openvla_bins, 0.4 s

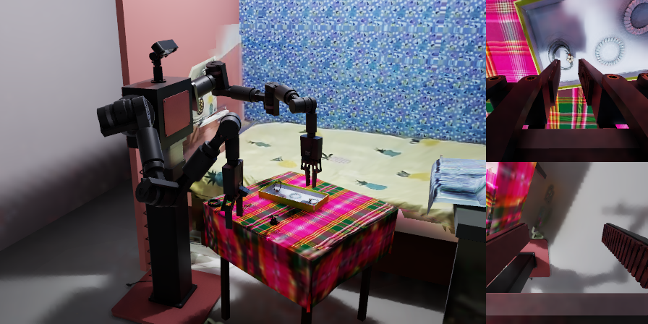R -29 209 1498, 2 94 34, -35 32 -88, 86. L 305 96 1947, 4 95 31, -72 -19 67, 24. Camera 847, 0 -94 -34

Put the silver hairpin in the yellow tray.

128 128 128 128 128 128 255 128 126 127 128 128 128 74
